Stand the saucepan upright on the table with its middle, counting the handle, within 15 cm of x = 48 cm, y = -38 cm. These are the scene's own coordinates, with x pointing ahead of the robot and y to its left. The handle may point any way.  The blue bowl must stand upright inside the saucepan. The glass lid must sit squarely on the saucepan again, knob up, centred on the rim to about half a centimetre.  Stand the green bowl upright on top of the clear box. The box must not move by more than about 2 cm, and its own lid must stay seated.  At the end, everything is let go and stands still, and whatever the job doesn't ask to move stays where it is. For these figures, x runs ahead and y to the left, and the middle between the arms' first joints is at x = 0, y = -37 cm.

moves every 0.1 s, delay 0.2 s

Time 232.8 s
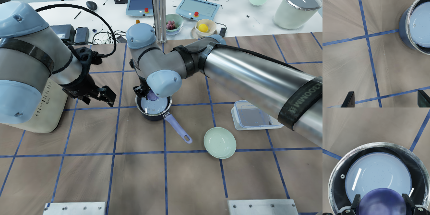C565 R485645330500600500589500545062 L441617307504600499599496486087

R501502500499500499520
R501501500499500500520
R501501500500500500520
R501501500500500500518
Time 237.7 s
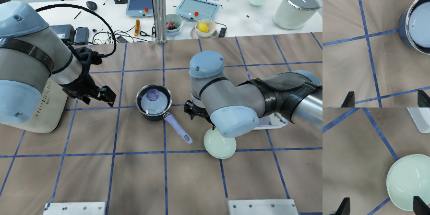C565 R539645294516598487579479443088 L441617307504600499599496486087

R504502496
R502501498
hold
hold
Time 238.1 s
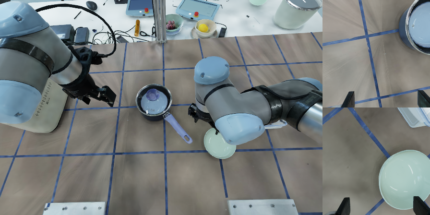C565 R540646292517598487577479440088 L441617307504600499599496486087

hold
hold
hold
R501505500499500500460
R502509499499500500460
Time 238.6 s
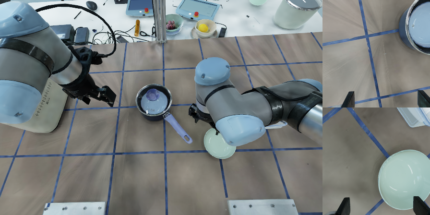C565 R541646292517598487577479439088 L441617307504600499599496486087

R503515499499500500460
R503519498
R503522498500500500464
R503523497500500500477
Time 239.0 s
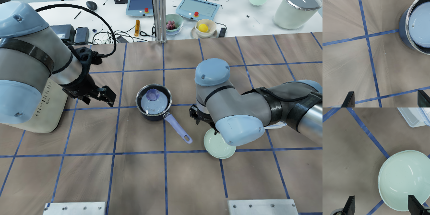C565 R541648292517598486577478439063 L441617307504600499599496486087

R504524497500500500491
R504524497500500500492
R504524497
R504524496
